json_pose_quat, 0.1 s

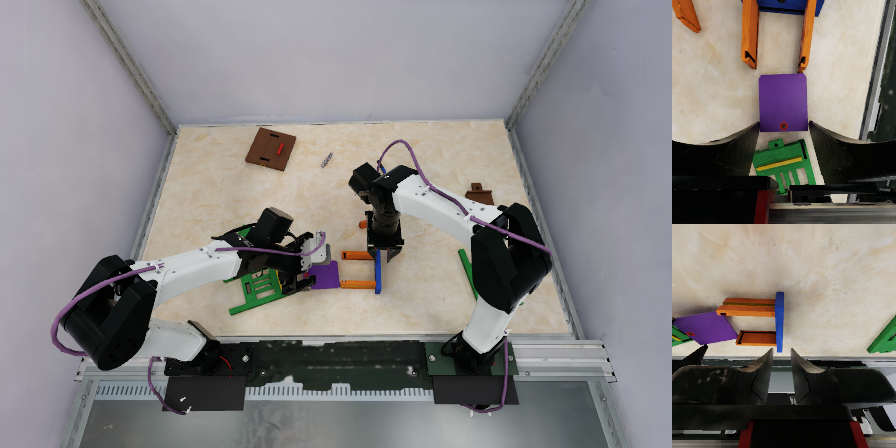R 227 -109 88, 0 0 -100, -2 -100 0, 26. L 202 76 43, 6 -66 -75, -100 -8 -1, 77. Camera -108 -19 862, 48 3 -88, 0 -100 -3
{"right": {"position": [0.227, -0.109, 0.088], "rotation": [0.002, -1.000, 0.009, 0.000], "gripper": 0.026}, "left": {"position": [0.202, 0.076, 0.043], "rotation": [0.237, 0.686, -0.634, 0.266], "gripper": 0.077}}

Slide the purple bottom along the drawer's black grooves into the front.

{"right": {"position": [0.227, -0.110, 0.098], "rotation": [0.005, -1.000, 0.008, -0.003], "gripper": 0.060}, "left": {"position": [0.207, 0.077, 0.043], "rotation": [0.242, 0.675, -0.646, 0.263], "gripper": 0.065}}
